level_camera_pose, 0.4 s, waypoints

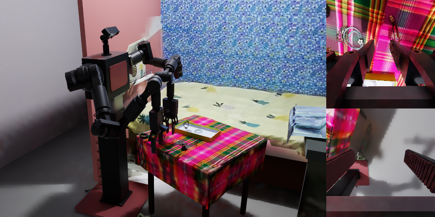R -29 710 1335, 2 100 0, -35 0 -94, 86. L 46 784 1716, 1 100 -1, -86 1 51, 31. Camera 847, 0 34 94, 100 0 0
R493677584502600500465500406086 L512696679501600499414501551031

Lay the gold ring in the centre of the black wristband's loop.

R493678584502600499466500406086 L522696683500600500422500563032
